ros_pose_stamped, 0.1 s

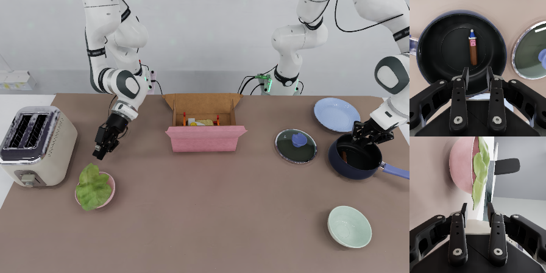R 556 -412 80, 90 -37 -22, 20 -8 98, 34. L 516 546 122, -4 -12 -99, -27 -95 13, 32. Camera 1052 -32 900, -58 1 -81, 0 100 2
right_pose: {position: {x: 0.5559, y: -0.4121, z: 0.0804}, orientation: {x: 0.647, y: 0.437, z: 0.348, w: 0.519}}
right_gripper: {position: 0.0341}
left_pose: {position: {x: 0.5157, y: 0.5455, z: 0.1224}, orientation: {x: 0.988, y: -0.138, z: -0.012, w: 0.062}}
left_gripper: {position: 0.0325}

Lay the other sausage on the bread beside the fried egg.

right_pose: {position: {x: 0.5558, y: -0.4121, z: 0.0805}, orientation: {x: 0.646, y: 0.437, z: 0.349, w: 0.519}}
right_gripper: {position: 0.0343}
left_pose: {position: {x: 0.5158, y: 0.5449, z: 0.1197}, orientation: {x: 0.988, y: -0.139, z: -0.010, w: 0.060}}
left_gripper: {position: 0.0321}
